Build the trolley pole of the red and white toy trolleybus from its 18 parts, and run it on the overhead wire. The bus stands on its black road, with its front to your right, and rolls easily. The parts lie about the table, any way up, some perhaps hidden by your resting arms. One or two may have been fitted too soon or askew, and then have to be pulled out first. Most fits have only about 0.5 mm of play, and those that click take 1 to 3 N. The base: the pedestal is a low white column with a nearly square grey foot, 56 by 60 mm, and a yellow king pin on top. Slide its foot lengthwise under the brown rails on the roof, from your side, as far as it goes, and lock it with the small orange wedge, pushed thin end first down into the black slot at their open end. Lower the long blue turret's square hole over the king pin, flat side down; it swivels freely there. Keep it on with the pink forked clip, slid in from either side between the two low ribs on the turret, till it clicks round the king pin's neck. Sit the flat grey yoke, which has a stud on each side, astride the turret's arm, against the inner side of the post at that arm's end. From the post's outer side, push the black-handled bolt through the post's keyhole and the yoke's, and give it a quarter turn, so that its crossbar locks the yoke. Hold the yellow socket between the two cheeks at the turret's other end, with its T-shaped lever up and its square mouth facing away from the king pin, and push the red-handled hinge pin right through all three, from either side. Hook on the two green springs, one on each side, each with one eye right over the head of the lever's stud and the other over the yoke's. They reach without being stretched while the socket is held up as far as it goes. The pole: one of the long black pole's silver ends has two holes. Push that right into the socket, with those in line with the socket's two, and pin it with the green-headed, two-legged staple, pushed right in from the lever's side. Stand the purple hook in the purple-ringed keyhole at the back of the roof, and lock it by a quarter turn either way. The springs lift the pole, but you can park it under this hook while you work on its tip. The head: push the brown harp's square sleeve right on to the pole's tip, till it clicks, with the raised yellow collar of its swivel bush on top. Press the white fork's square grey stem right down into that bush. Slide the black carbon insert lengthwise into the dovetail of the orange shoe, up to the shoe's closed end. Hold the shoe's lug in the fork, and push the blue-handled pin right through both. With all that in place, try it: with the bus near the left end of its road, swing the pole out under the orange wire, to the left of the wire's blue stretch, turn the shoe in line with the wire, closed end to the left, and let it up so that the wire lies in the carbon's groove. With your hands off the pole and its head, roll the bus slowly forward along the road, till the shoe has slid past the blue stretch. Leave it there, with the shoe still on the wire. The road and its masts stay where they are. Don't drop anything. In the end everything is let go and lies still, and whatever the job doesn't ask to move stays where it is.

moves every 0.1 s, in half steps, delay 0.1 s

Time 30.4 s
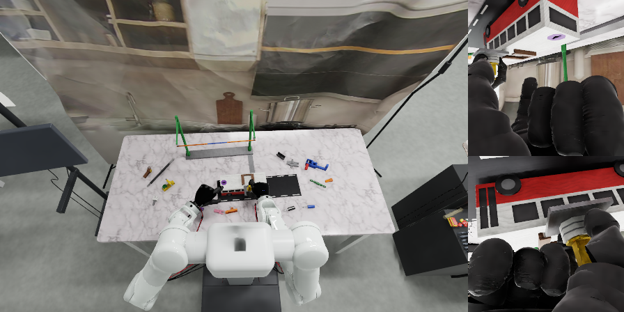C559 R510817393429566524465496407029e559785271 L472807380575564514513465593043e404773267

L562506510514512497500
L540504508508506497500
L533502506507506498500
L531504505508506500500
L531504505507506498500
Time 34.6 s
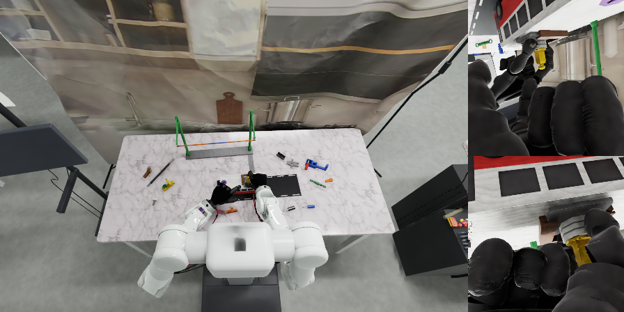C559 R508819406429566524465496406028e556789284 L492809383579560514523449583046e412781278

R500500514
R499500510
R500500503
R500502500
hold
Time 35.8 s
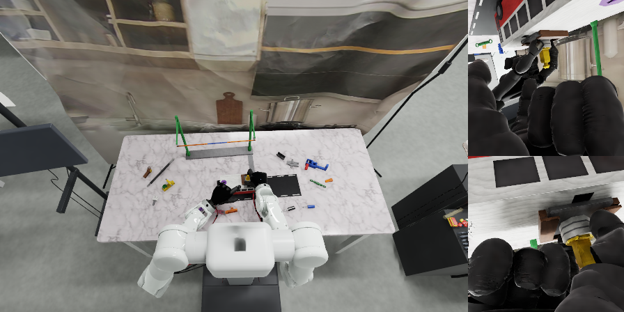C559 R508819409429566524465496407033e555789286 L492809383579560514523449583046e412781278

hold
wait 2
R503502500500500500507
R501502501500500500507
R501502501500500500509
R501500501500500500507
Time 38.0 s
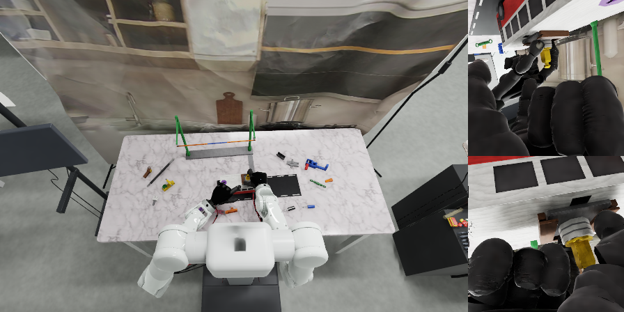C559 R508819409429566524464495407039e555790287 L492809383579560514523449583046e412781278

R499440513503498500500
R509436511503496497500
R538430509501494490500
R560424507501492487500
R570434511504492487500
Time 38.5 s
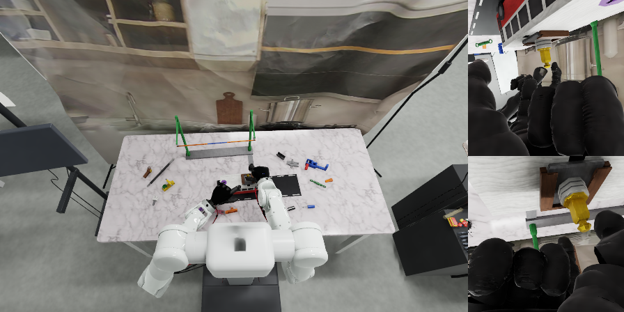C559 R512806410431570520467495406040e558790290 L492809383579560514523449583046e412781278

R568450510503494486500
R554466507500496489500
R557480507501494490500
R567496506501492487500
R564502506501494487500
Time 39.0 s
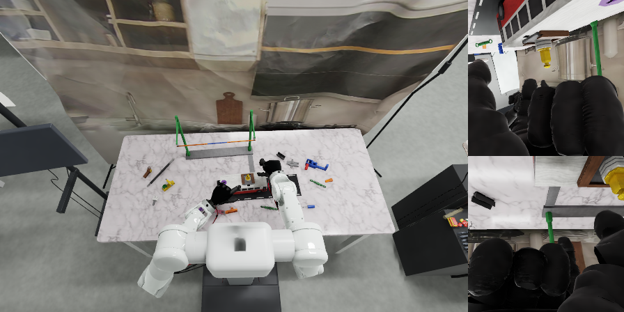C559 R527797412438576517473499404040e569788295 L492809383579560514523449583046e412781278

R560512504500494486500
R565522504500492486500
R568526504498494487500
R571526504497494486500
R571526504498494484500
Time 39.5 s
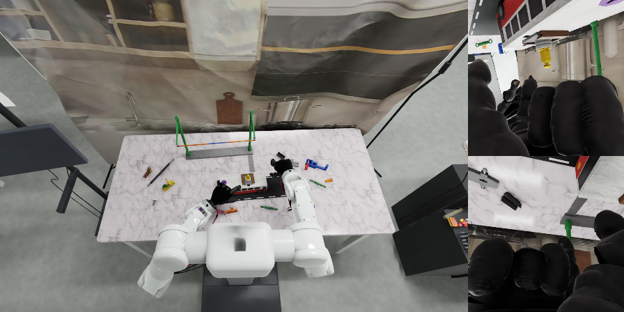C559 R543801413446583512480501402040e579785294 L492809383579560514523449583046e412781278

R568526504500494486500
R567528503498492487500
R569528503497492486500
R568526504498494487500
R568526504498494487500
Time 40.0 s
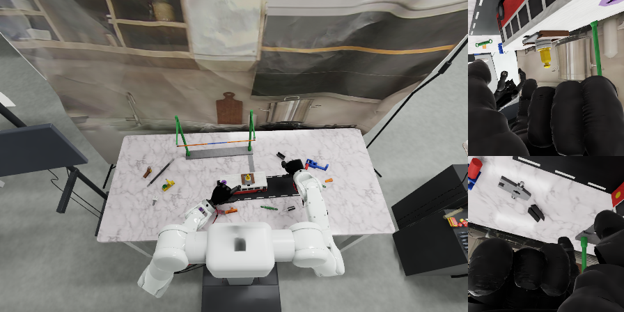C559 R560807414456589508487503401040e588781294 L492809383579560514523449583046e412781278

R569528503498494484500
R568526504500494486500
R567526503498494487500
R571528501497494486500
R569526503497492486500
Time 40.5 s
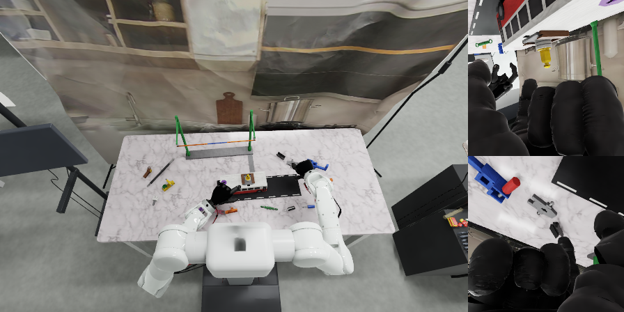C559 R577814415467594505493503400040e595777295 L492809383579560514523449583046e412781278

R568524504500492486500
R569524506500494486500
R568524504498494487500
R567524506497492486500
R567528503497492486500
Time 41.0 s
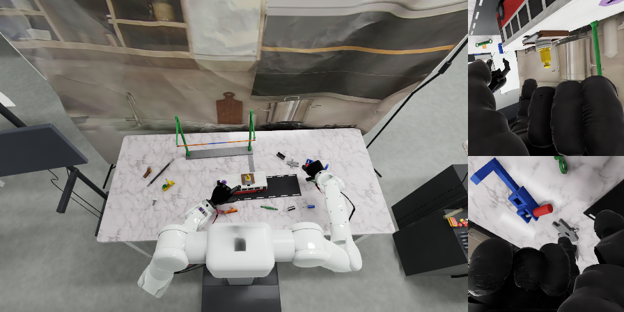C559 R594820416478598503500503400040e601772298 L492809383579560514523449583046e412781278

R564526503498494487500
R565528501498494487500
R565526504497492486500
R561524503497494486500
R537514502498496493500
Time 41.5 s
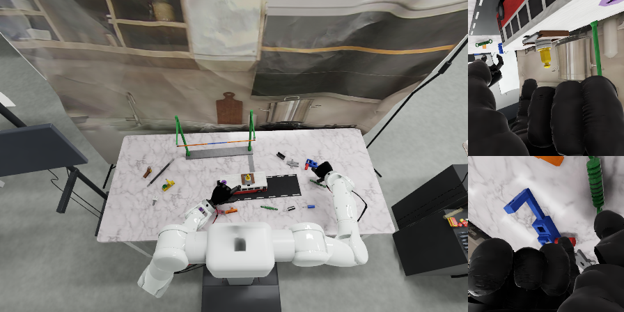C559 R611827417491600501507501400040e605767302 L492809383579560514523449583046e412781278

R528514499498496496500
R531512502498496493500
R531512502498496493500
R523508502
R520508500498498496500
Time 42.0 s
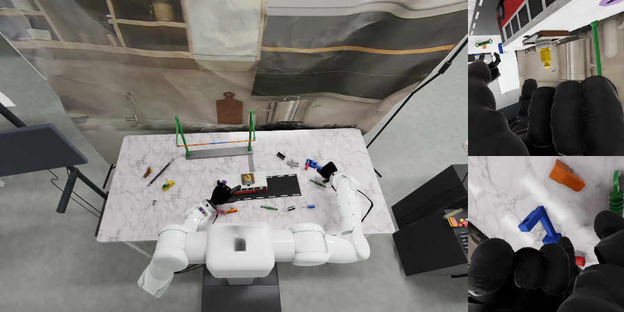C559 R619830417496600500510500401040e607765306 L492809383579560514523449583046e412781278

R517506500
R513506501500498497500
R514504503
R516504501498498496500
R514504500
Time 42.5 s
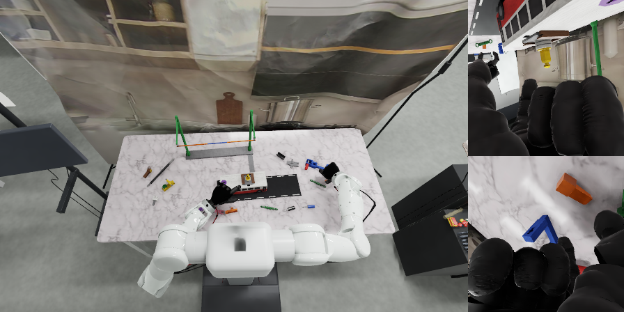C559 R623832417499600499511500401040e607764307 L492809383579560514523449583046e412781278

R506502500
hold
hold
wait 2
R504518501501500499492
R506534503503500497492
